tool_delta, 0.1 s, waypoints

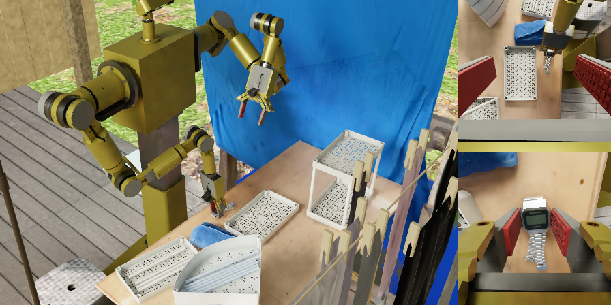R -48 1376 1595, 10 99 9, -65 0 76, 34. L 77 984 1641, -26 91 -34, -78 1 62, 80. Camera 1401, 0 56 83, 100 0 0

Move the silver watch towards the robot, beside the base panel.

R502499507500501500516 L500502501499500499503
